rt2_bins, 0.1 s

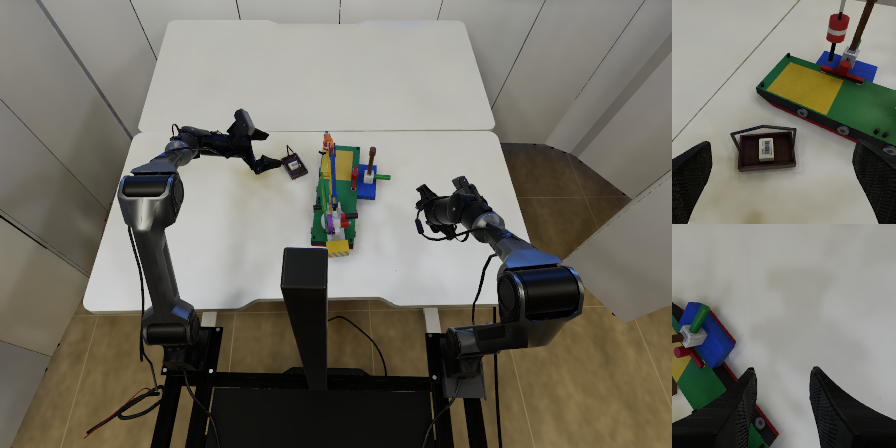R 322 -244 136, 48 14 -86, -68 -56 -47, 36. L 503 169 141, 38 -76 -52, -89 -45 0, 99. Camera -198 -17 968, 50 0 -87, 3 -100 2

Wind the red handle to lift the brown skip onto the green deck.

0 123 141 134 146 140 123 178 128 128 128 128 128 128 0
